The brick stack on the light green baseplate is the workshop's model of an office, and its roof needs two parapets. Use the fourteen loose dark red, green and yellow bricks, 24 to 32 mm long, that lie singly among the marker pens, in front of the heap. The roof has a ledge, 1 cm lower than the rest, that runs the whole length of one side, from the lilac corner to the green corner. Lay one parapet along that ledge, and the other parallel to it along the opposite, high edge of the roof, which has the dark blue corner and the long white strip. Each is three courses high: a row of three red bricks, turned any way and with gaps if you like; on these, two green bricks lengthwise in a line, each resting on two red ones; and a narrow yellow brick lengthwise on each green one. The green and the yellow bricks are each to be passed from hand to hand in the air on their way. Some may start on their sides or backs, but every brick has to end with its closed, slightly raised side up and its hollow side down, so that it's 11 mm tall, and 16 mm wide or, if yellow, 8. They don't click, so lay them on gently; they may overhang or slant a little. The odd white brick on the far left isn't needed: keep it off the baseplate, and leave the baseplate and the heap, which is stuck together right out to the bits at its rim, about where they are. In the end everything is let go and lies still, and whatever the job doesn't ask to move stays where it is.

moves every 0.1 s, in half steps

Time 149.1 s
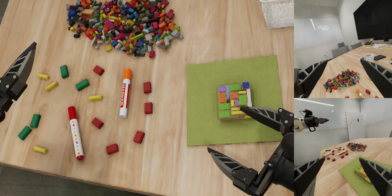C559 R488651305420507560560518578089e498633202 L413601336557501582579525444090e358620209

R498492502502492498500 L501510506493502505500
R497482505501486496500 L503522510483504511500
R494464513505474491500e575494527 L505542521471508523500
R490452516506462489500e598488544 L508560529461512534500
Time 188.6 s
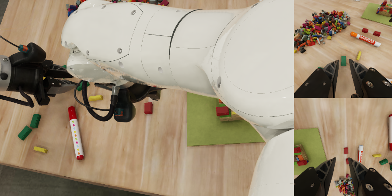C559 R449664333499599516401497510030e509569279 L403671352553581524542500409027e347590266

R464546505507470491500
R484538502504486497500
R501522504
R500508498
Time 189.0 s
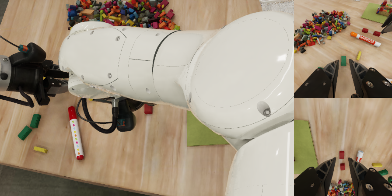C559 R446670333500598518400500500030e504573280 L403671352553581524542500409027e347590266

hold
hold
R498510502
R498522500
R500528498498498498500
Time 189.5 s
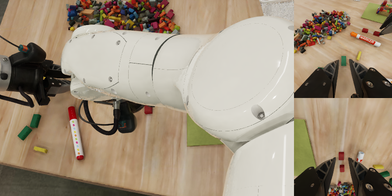C559 R446673333500598518400500499030e503574279 L403671352553581524542500409027e347590266

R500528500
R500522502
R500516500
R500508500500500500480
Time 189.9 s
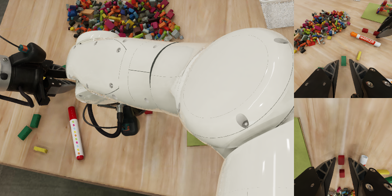C559 R446677333500598517400500499026e501577279 L403671352553581524542500409027e347590266

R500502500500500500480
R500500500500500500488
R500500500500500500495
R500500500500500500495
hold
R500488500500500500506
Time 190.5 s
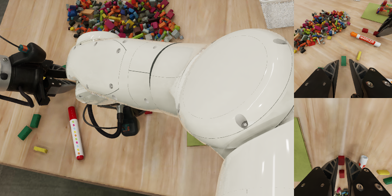C559 R445677333500599517400500499015e502576279 L403671352553581524542500409027e347590266

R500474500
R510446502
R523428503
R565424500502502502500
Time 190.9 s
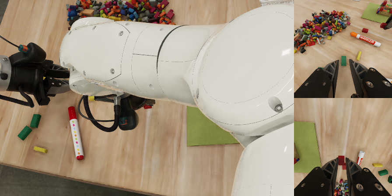C559 R449667332500599517400500498015e509571279 L403671352553581524542500409027e347590266

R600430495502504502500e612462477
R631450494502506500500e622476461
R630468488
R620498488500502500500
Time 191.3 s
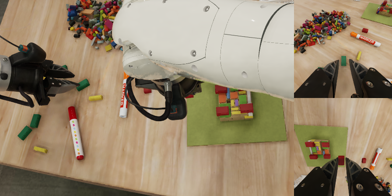C559 R475659330500598517400500501015e530566272 L403671352553581524542500409027e347590266

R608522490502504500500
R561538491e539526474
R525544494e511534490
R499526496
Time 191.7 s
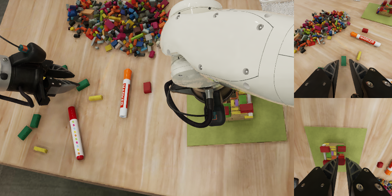C559 R486665329501598518400500502015e537568267 L403671352553581524542500409027e347590266

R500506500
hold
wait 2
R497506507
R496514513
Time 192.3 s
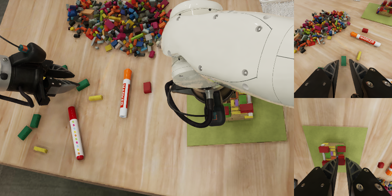C559 R486667330501598518400500502015e537569268 L403671352553581524542500409027e347590266

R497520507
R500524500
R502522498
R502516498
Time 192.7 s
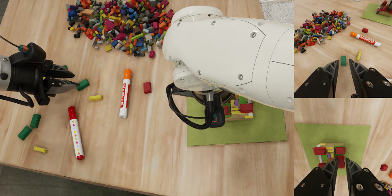C559 R485670330501598518400500502015e535571268 L403671352553581524542500409027e347590266

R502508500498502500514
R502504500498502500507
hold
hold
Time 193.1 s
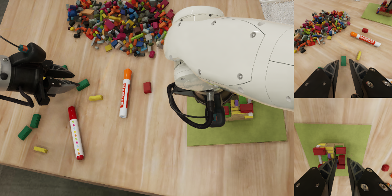C559 R486671331501598518400500503022e535572269 L403671352553581524542500409027e347590266

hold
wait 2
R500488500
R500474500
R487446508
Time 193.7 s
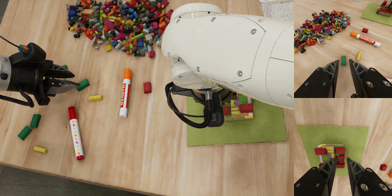C559 R485668330501599516400500503022e534571269 L403671352553581524542500409027e347590266

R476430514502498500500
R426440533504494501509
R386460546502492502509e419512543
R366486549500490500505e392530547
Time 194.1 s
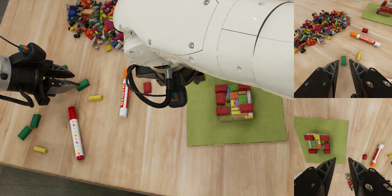C559 R469658337500598518400500499029e524569274 L403671352553581524542500409027e347590266

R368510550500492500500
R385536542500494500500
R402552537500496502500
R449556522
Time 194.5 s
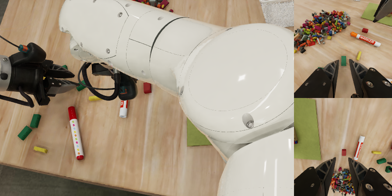C559 R446665345498598517400499494030e501576279 L403671352553581524542500409027e347590266

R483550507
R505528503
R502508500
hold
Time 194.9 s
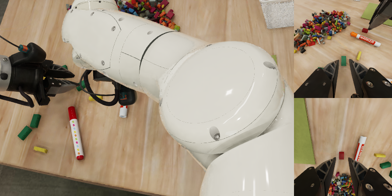C559 R445670345499599517400500494030e496580279 L403671352553581524542500409027e347590266

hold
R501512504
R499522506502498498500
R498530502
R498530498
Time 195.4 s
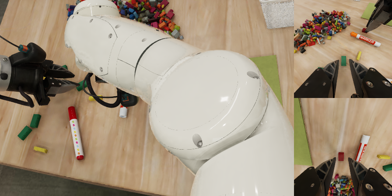C559 R445674346499598518400500493030e493582278 L403671352553581524542500409027e347590266

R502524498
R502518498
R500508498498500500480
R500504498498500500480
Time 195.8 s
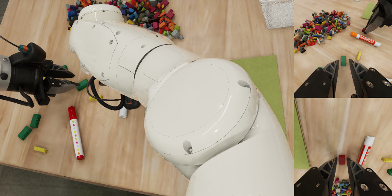C559 R445677346499598518400501494018e491583278 L403671352553581524542500409027e347590266

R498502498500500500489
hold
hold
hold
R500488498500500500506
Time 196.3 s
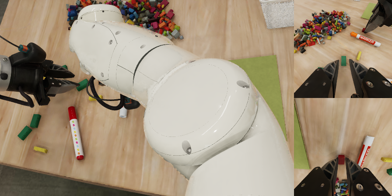C559 R445677346499598517400501493014e492583278 L403671352553581524542500409027e347590266

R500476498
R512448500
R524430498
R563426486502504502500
